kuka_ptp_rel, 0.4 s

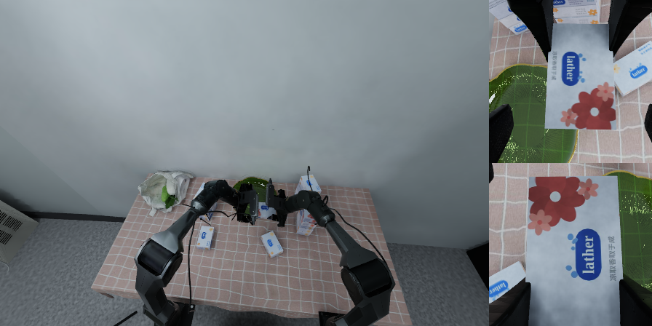R joints 21 100 -81 27 53 -82, 364 -58 185, 21 46 -86, 97 -2 23, 54. L joints -23 104 -88 -36 57 86, 360 18 219, 18 -58 -80, -97 2 -24, 99. Camera -43 29 962, 65 4 -76, 7 -100 1

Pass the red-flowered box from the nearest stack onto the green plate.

R: GRIP(13.2)
L: PTP_REL {A1 -0.67, A2 3.44, A3 0.91, A4 -2.67, A5 -3.13, A6 3.13}
L: GRIP(75.6)
